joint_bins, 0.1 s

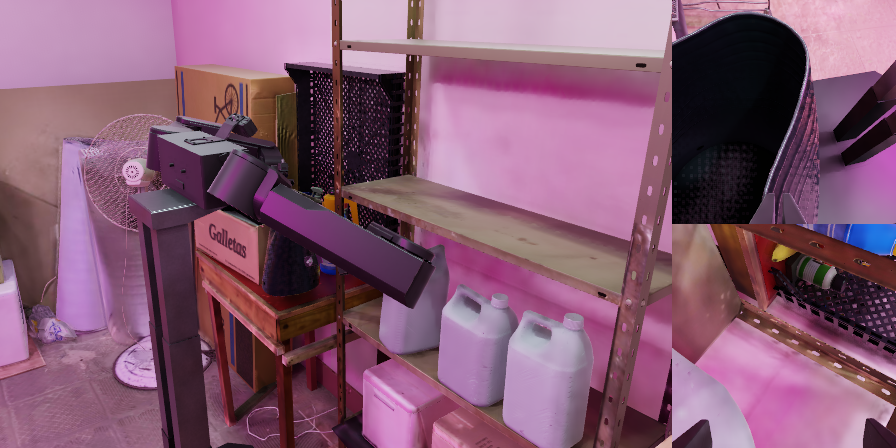R joints -52 60 84 -133 39 27 21, 331 -116 263, 61 63 -48, 7 56 82, 62. L joints 78 -63 -93 98 70 -68 -25, 310 199 304, -26 -71 -65, -96 24 12, 3. Camera -502 -1208 848, 55 76 -34, 81 -59 0

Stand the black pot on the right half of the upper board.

107 109 132 124 128 156 120 164 128 128 128 128 129 128 127 0
